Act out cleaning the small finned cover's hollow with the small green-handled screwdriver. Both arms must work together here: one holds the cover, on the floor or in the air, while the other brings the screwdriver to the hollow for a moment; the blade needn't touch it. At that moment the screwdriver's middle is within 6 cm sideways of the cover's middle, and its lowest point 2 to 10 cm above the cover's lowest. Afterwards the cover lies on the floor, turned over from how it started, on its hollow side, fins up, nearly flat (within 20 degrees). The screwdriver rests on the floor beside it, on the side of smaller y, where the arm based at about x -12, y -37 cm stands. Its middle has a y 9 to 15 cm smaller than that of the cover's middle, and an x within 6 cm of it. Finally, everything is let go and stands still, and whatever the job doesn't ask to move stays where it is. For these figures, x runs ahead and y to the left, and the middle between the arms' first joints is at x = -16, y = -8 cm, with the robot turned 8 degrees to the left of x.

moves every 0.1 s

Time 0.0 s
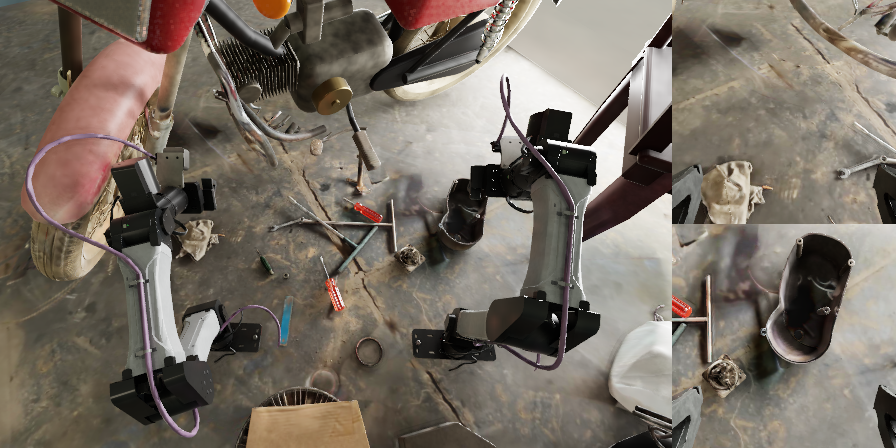C559 R588652360502588548600500495090 L421653366504555583600498497090

R496509498501497501500 L505509497499498500500
R491517496503493501500 L510518493497495499500
R485527493505489502500 L516529489496492499500
R481528492508485502500 L515530487497488499500
R480525496511484502500 L511529487498485500500
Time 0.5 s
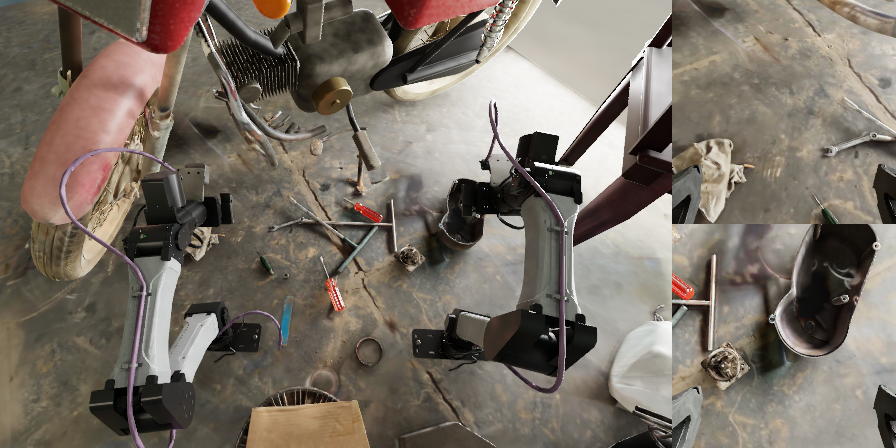C559 R584663356497588548600502503090 L430664361504562578600497497090

R479524498512483503500 L507528489498482500500
R479524500512482503500 L506528491498480500500
R478524500512482503500 L505528491498479499500
R478525500512481503500 L504528490499478499500
R478525500512481503500 L503529489499477499500
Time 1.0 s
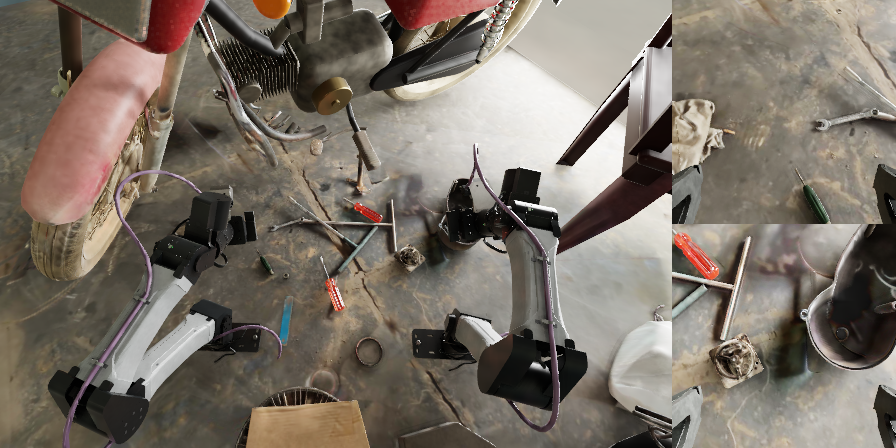C559 R577677353484583553597504523090 L439678356496567574600497508090

R478525499512481503500 L503531488498478500500
R478525499512481503500 L504534487498478500460
R478525498513481503500 L504534487498478500460
R479524498513482504500 L505533487498478500476
R478524498513482504500 L505532487499478500500
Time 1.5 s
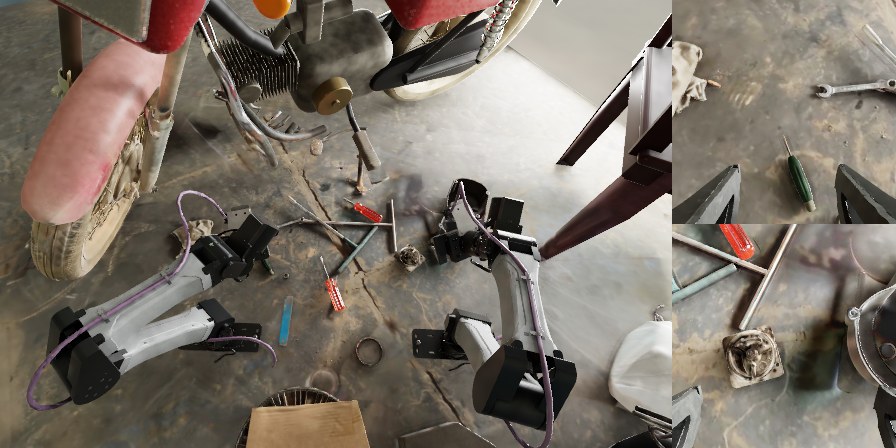C559 R570691349470578555591505542090 L446693350485574566597499523049

R478523498512482504500 L505532487499479500500
R479521499512483503500 L504529487500481500500
R484512501511486503500 L500518492502484500500
R486508501510488503500 L499513493503486500500
R487506501510489502500 L499511495503488500500
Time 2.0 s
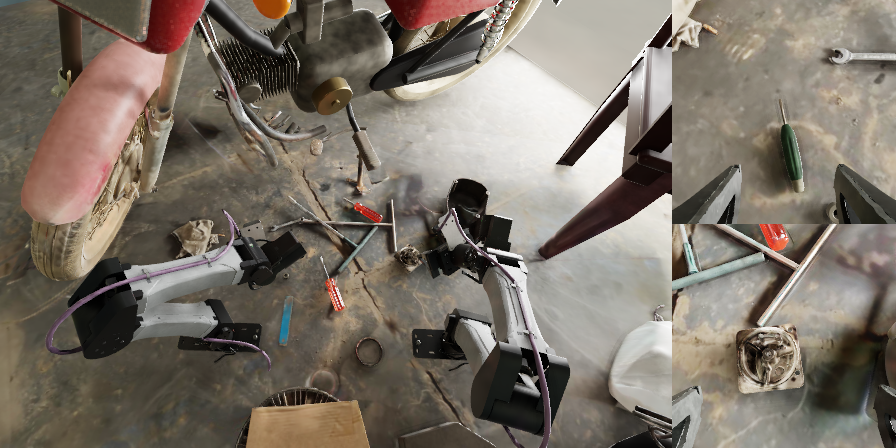C559 R565700348460573556583504555090 L451705346475577558592500538048

R486508499508489502500 L499512494502490501500
R487508498506491503500 L499510495501492502500
R489505499506492503500 L498508497502493502500
R490503500505493503500 L497504498502495502500
R491503499504493502500 L497503498502495502500
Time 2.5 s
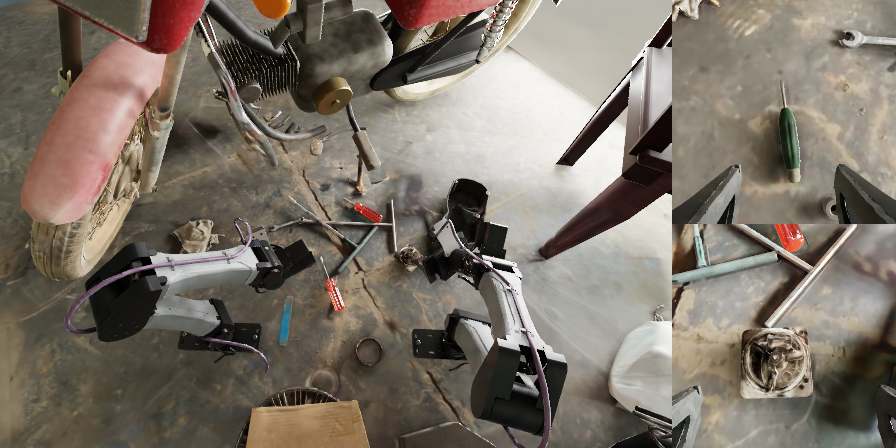C559 R563704347456570556580502560090 L453709344472578556590500545048

R491504498503494502500 L498503498501496502500
R490505497503494503500 L498505498501496503500
R489507496502493503500 L499505498501496503500
R490505497502494503500 L499503498501497502500
R491502498502495503500 L498500499501498502500
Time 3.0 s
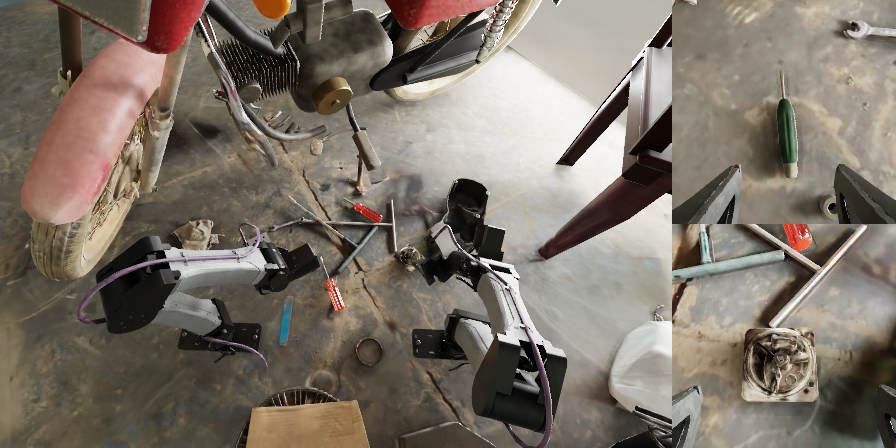C559 R562706347454569556578501563090 L454712343470578554588500548048

R493500498502496502500 L497498500
R493499497502496502500 L496498500501499503500
R493499497502496502500 L495498499501499503500
R493499497501496502500 L495498499500499503500
R493499497501496503500 L495498499500499504500
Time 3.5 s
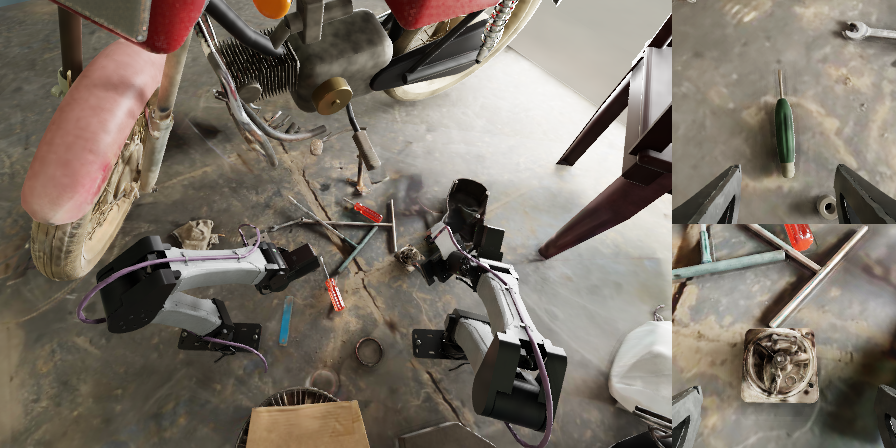C559 R562707347453568556577500564090 L454712343471578555587499549048

R493499497501496503500 L495498499500499504500
R493499497501497503500 L495498499500500504500
R494499497501497503500 L496497499501500503500
R494500497501497502500 L496497499501500503500
R494500497501497502500 L495497499500500503500
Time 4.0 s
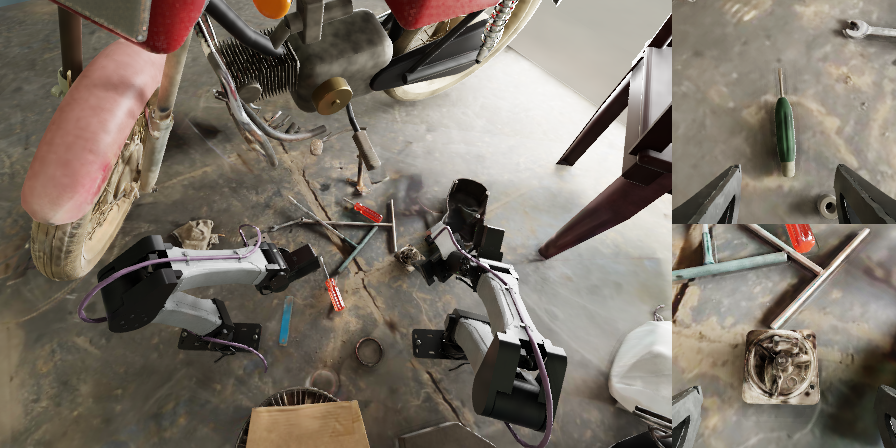C559 R561706347453568556577500564090 L455712343471578555587499548048

R494500497501497502500 L495497500500499503500
R494500497500497502500 L495497500500499503500
R494500497500497502500 L495497500501500503500
R495500497500498502500 L495497499501500503500
R495500497500498502500 L495497500500500503500
R495500497500498502500 L494497499500499504500
R496499497500498502500 L494497499500499503500
R496499498 L495497499500500503500
R496499498 L494497499500499504500
R496499498 L495497499500500504500
R496499497 L495497499500500504500
R496499498 L494497500500499504500
R496499498 L494497500500499504500
R496499498 L494497499500499504500
R496500502504498502500 L497501501501499502500
R497502506507498502500 L499505503502498501500
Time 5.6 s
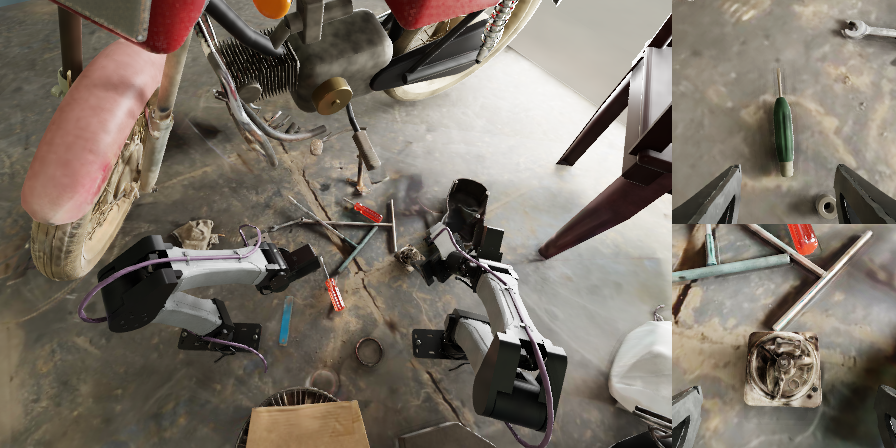C559 R561707347452567557576500565090 L455712343471578555587498549048

R497507508508499502500 L500512504502496501500
R498511510509500503500 L499518503501495502500
R498513512508501502500 L497521503501494502500
R498513512508501502500 L497521503501493502500
R497511514507501502500 L496519504502494501500
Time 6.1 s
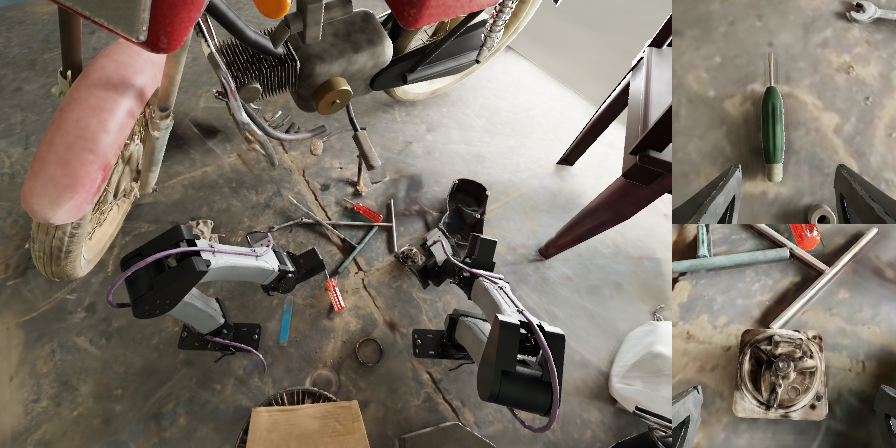C559 R560714348451563560576498565090 L457720344469578554585498552048

R496510516507501501500 L495518505502495501500
R494508517506501501500 L492516505502496501500
R494508517505502501500 L492515506501497502500
R496509515504503500500 L490514505501498503500
R497510512503503500500 L490514504500499504500
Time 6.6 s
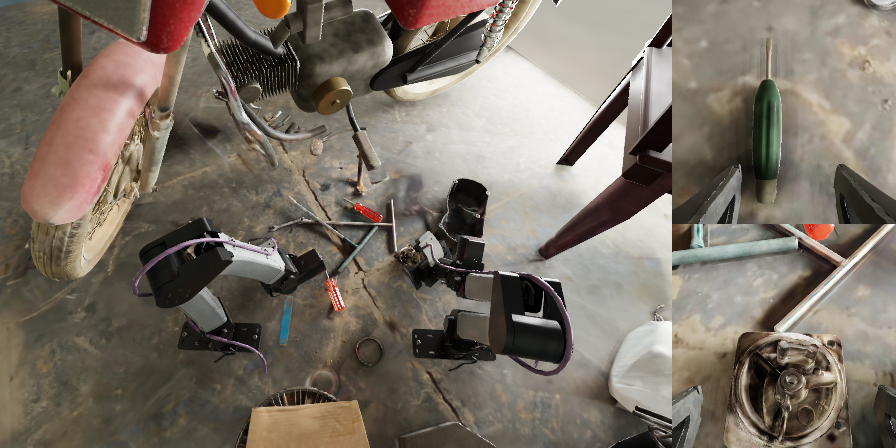C559 R556721351448562559575499567090 L456727346468578553583496556048

R498509509501503500500 L489510502499500505500
R499508506500503500500 L489507501499500505500
R500505504500503500500 L489505499498500505500
R501504501499502500500 L487506497498499506500
R502503500499502500460 L488506496497499505460
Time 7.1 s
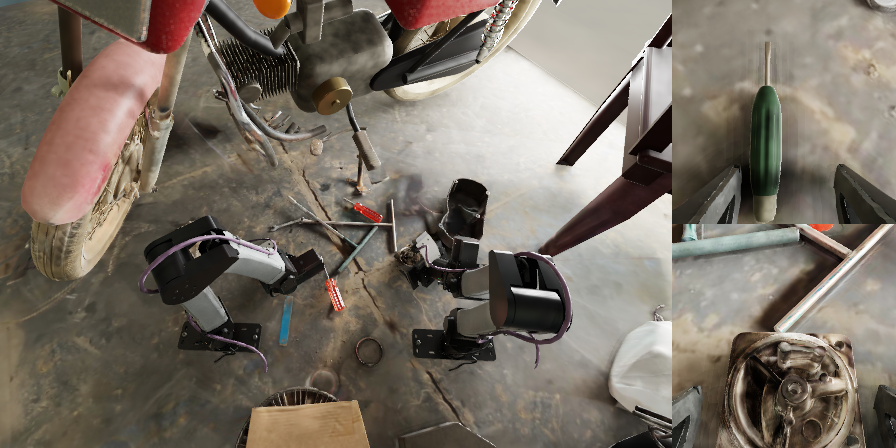C559 R555724352448562559575500566081 L455728347467577554583497555039

R502502500499502500460 L488506495497499505460
R502502500499502500460 L491506495497499504471
R501502500499502500460 L491505496497499503486
R501502500499502500460 L492505496497499503486
R501502500499502500460 L493505496497499503486
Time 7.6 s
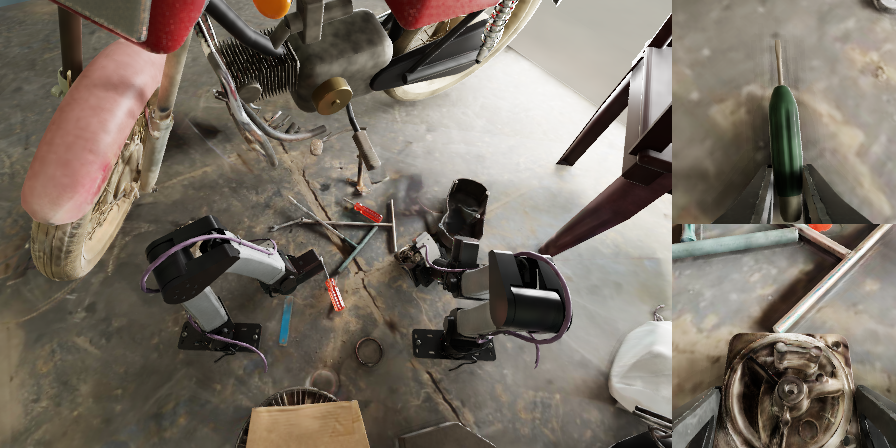C559 R555724352448562559575500566067 L454728347466577554583498555015

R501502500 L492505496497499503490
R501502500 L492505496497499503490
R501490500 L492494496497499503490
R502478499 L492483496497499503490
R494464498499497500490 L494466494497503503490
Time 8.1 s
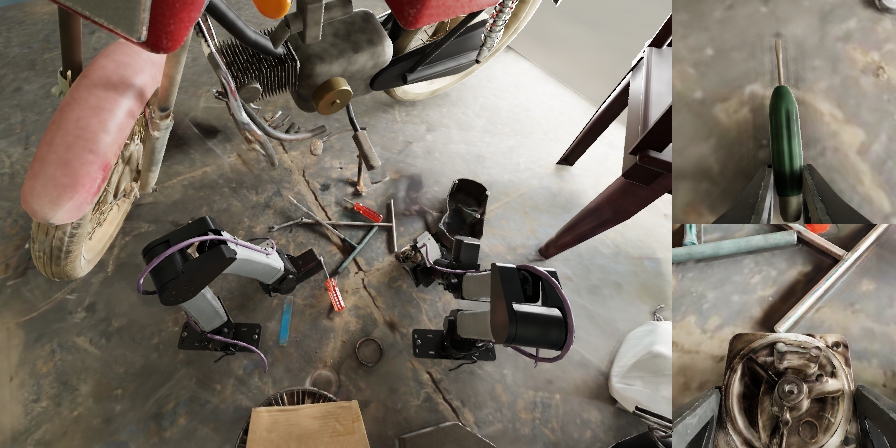C559 R555721352450562560576499565067 L454726347467578553583498555015

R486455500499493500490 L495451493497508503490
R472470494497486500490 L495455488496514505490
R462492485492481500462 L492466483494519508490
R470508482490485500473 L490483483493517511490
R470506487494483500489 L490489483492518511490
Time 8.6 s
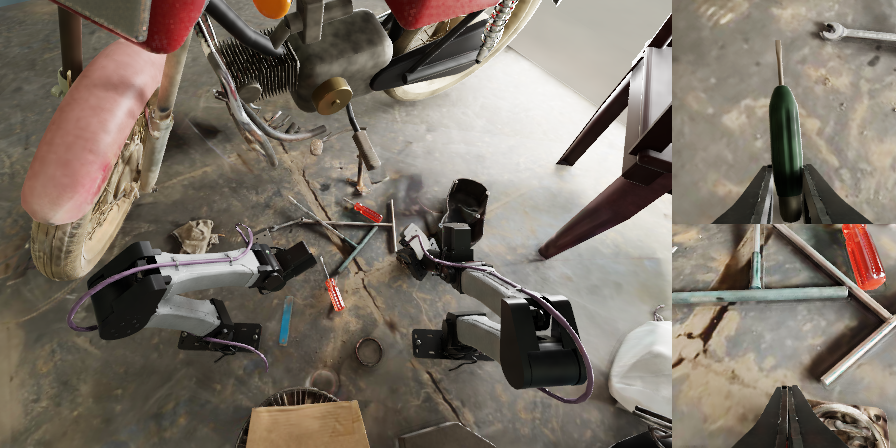C559 R544713350440564548563501577000 L457711345479579558591494542015

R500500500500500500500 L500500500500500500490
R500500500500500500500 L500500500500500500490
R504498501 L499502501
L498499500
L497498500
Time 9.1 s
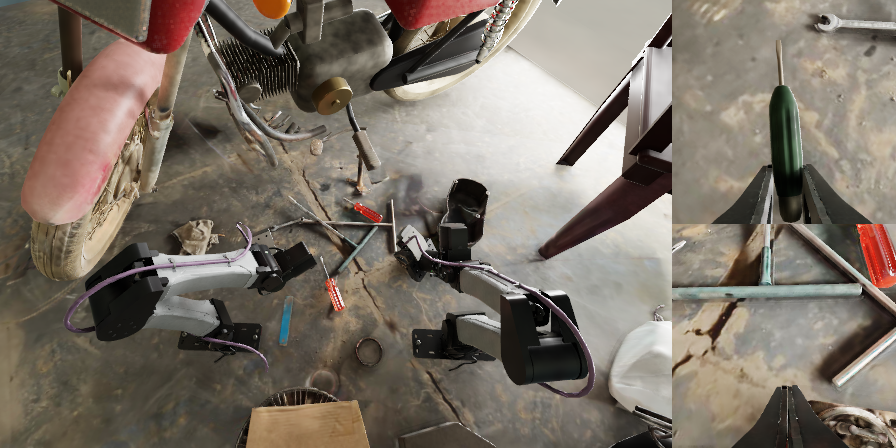C559 R543713349439564546562502578000 L457712344480580557592494539015

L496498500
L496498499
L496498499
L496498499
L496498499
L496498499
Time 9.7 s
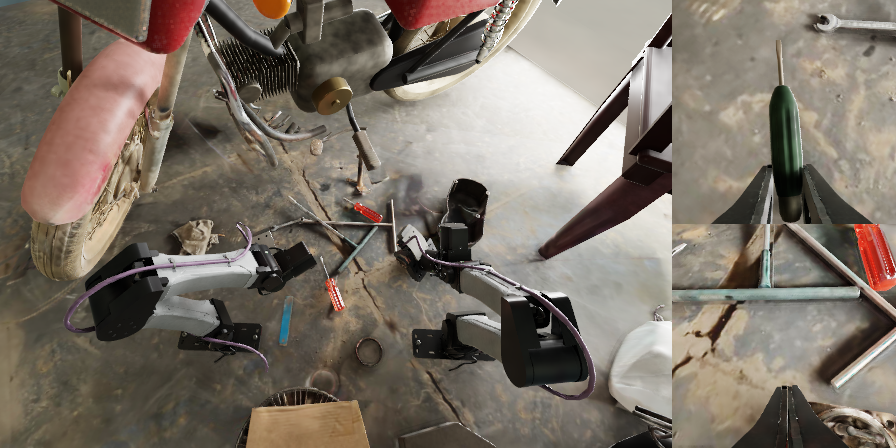C559 R543713349439564547562501579000 L457712344480580557592494539015

R501502499 L495498499
R509499498499502499540 L495498500
R517496496498504498540 L495498500
R527492494498506497540 L496498499
R528491491497505497540 L496498499
R525490491497503497540 L496498499
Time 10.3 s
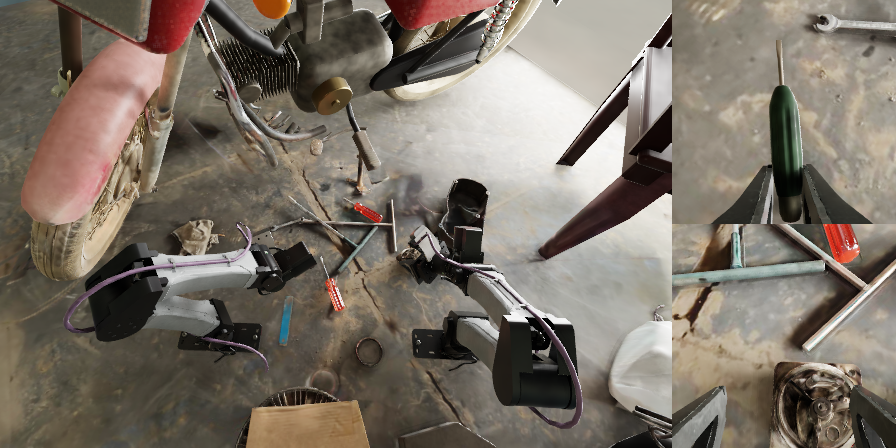C559 R553712348447567552571501571072 L457712344481580557592494539015

R513491493497499498526 L495498499
R509492493498498499509 L495498499
R508492494 L495498499
R510490496500499500500 L495498499
R508488498 L495498499
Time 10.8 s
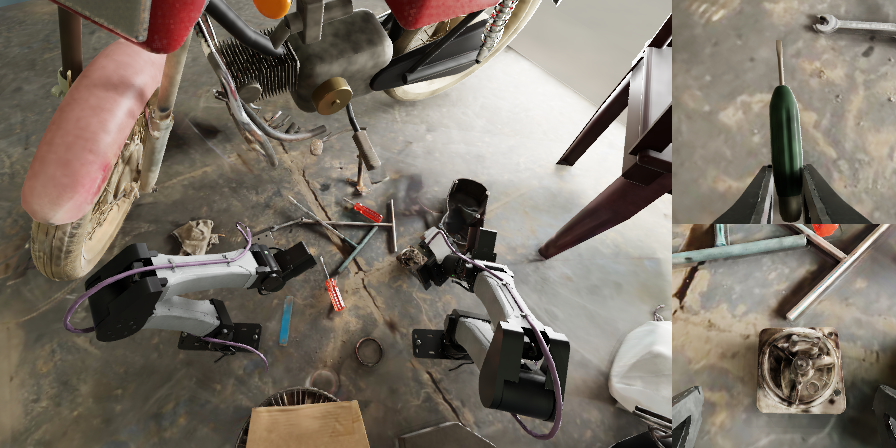C559 R559711345451570551573502568089 L458711344481580558592494539015

R505488499501498500500 L495498499
R502490500 L496499500
R502490500 L497499500
R504489501502498500500 L498499500
R506488501 L498499501
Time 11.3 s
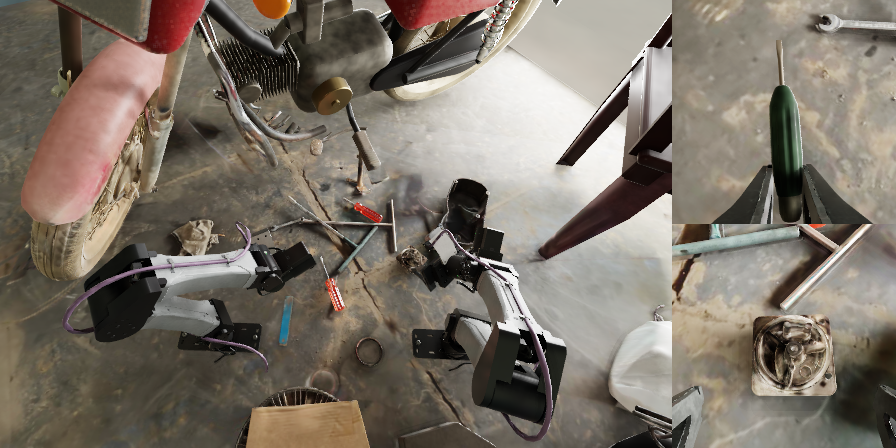C559 R562710344452572551574502567089 L457711344480580557592495539015

R503488502502498501500 L498499501
R500490502502498501500 L498499501
R498491502502497501500
R497491503502497501500
R497491503502497501500 L499499501
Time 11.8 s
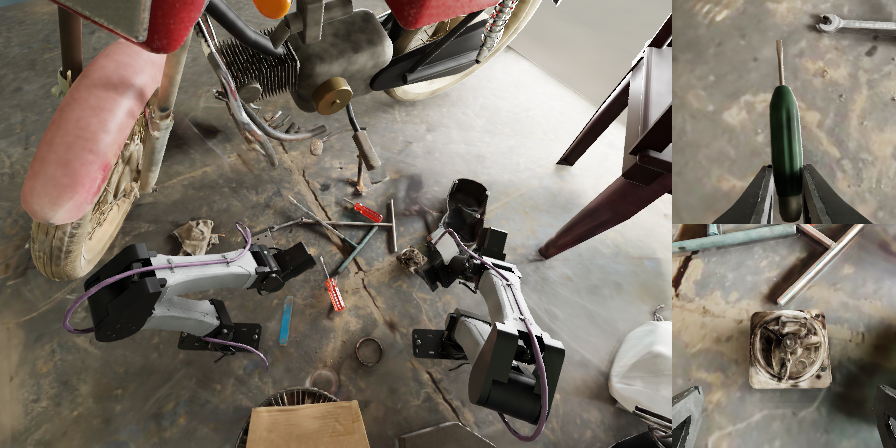C559 R563710344453572551575502567089 L457711344480580557592495539015

R498491504503498501500
R498491504503498501500
R498491504503498501500 L499499501
R498491504502498501500 L499499501
R498492504502498502500 L499499501
R498492504502498502500 L499499501
R498492504502498501500 L499499501
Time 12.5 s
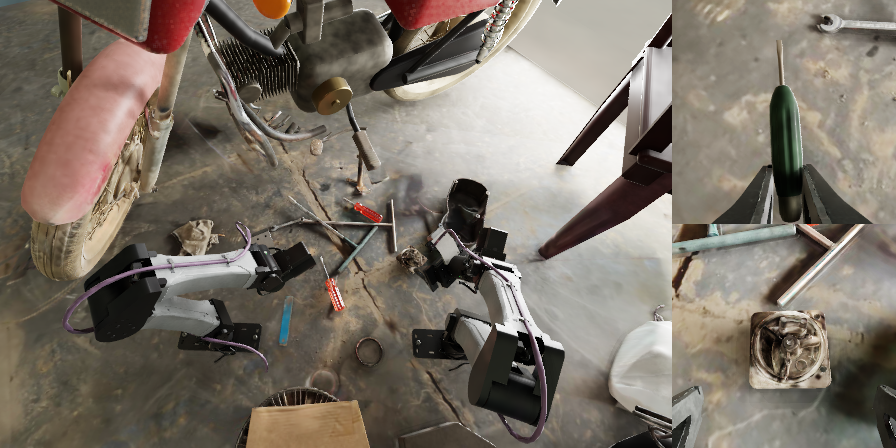C559 R563709344453572551575502567089 L457711344480580557592495540015

R498492504502497502500 L499499501
R498492504502498502500
R498492504502498501500
R497491504503498501500
R497491504503498501500
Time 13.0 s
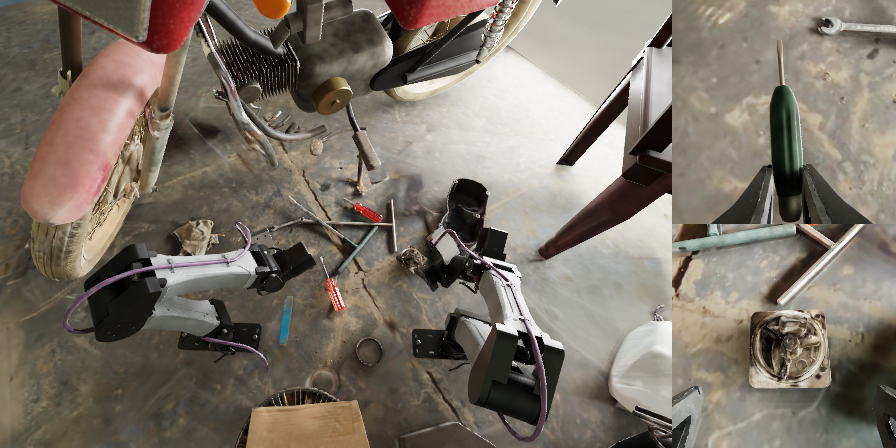C559 R563709344453572551575501567089 L457711344479579558592495540015

R498491504502498501500
R498492504502498502500
R498493504502498502500
R498493504502498502500
R497492504502498502500
R497492504502498502500
R497492504502498502500
R497492504502498502500
R497492504502498502500
R498493504501498501500
R498495502
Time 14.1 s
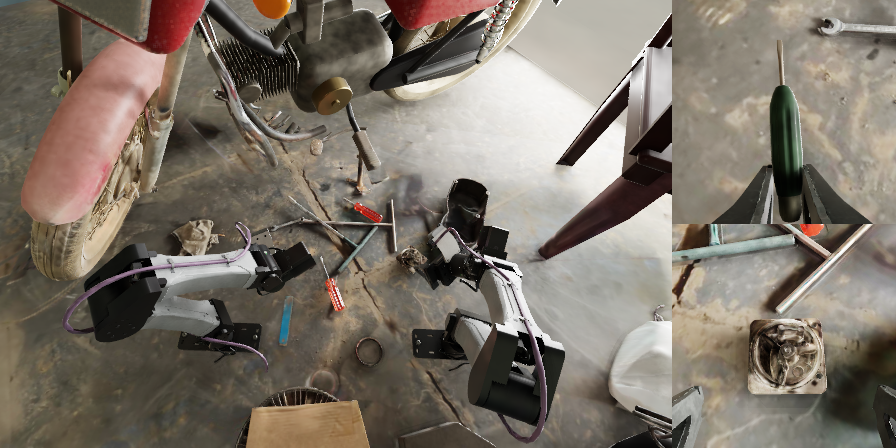C559 R563708345452571552574501567089 L457711344479579558592495540015

R499498501
hold
hold
R499500505505499501500
R499500511509498502500
R498506514511498503500
